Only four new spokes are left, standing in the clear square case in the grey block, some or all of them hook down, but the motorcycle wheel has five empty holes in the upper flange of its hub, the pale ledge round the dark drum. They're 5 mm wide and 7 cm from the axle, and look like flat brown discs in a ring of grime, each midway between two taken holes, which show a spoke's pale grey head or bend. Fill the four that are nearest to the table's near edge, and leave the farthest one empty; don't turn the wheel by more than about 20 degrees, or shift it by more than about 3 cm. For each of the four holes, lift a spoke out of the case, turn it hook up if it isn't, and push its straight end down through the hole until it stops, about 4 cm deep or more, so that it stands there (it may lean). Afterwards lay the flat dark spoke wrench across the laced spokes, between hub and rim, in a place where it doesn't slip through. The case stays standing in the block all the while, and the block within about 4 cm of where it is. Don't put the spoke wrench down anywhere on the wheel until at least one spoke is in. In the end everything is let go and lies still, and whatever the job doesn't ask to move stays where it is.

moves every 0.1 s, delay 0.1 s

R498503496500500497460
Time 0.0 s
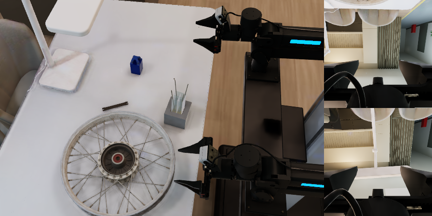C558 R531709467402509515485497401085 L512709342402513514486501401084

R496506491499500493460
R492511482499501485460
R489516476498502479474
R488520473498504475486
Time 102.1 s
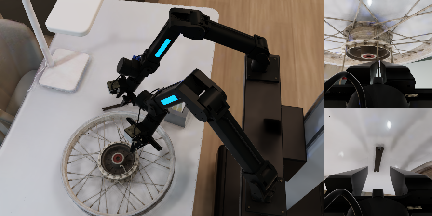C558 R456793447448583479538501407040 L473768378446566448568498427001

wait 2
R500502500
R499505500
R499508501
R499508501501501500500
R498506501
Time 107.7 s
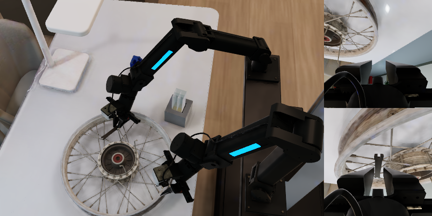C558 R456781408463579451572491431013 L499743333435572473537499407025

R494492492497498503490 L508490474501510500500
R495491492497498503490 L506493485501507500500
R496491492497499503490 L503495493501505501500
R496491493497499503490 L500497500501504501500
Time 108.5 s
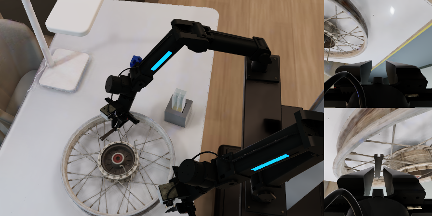C558 R455781407462577449573491432013 L503741322435574480529499404025

R499498499 L497496504502502503500
L498497503
L499498501
hold
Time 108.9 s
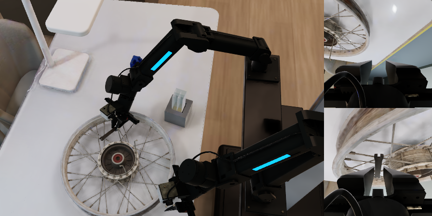C558 R455781407462577449573491432013 L502740322434572482527501404025

hold
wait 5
R500502499
R500504499
R500506499
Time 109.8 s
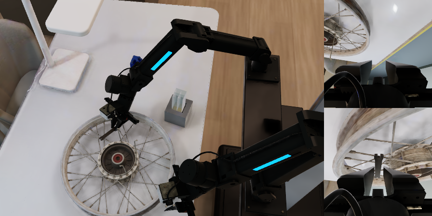C558 R454780407461577449572491432013 L502739322433572482527501404025

R501509499
R502511499
R503513499
R502512500
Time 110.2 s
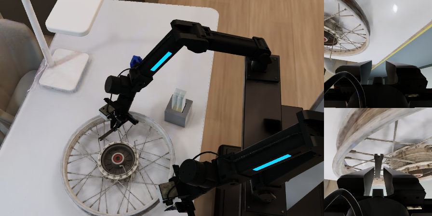C558 R454781406461576449572491432013 L502739322433572482527501404025

R502511500
R502511500
R502511500
R503512501
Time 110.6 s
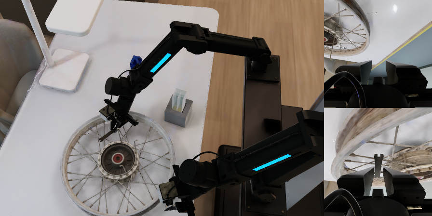C558 R454782406461576449572491432013 L502739322433572482527501404025

R503512501
R504513501
R504514501
R505514502
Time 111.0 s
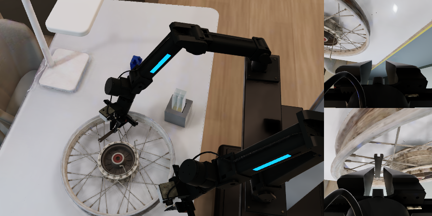C558 R453783406460575448573492432013 L502739322433572482527501404025

R500500500500500500490
R500500500
R501502500
R501502500
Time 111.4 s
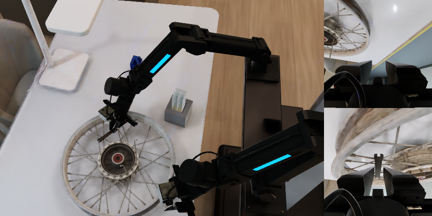C558 R452782406459575448573492432013 L502739322433572482527501404025

R502503500
R502503500
R502503500500500500514
R501503500500500500512
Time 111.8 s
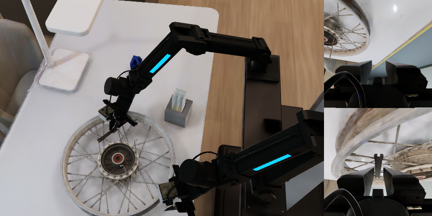C558 R453783406460575448573492432014 L502739322433572482527501404025

R501502500500500500509
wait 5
R500500501
hold
R500492501
R500485500
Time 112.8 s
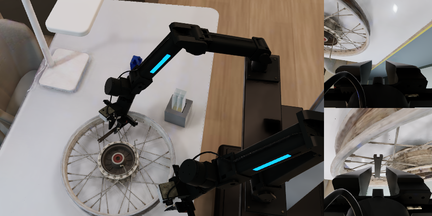C558 R453783406460575448573492432024 L502739322433572482527501404025

R503471504
R506459508
R511452514
R516451517
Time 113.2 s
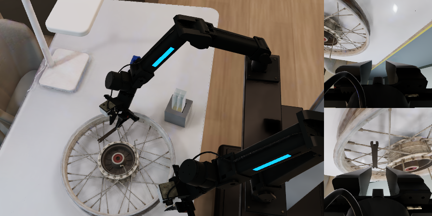C558 R456770407460575447573491432024 L502739322433572482527501404025

R515459518
R513466515
R510478509
R507486506
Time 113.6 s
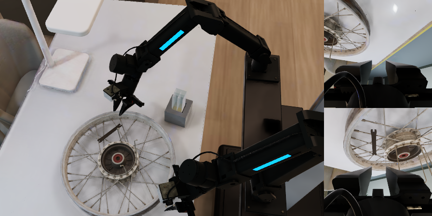C558 R460758413459575448573492432024 L502739322433572482527501404025

R504493503
R502496502
R500496501
R500495501
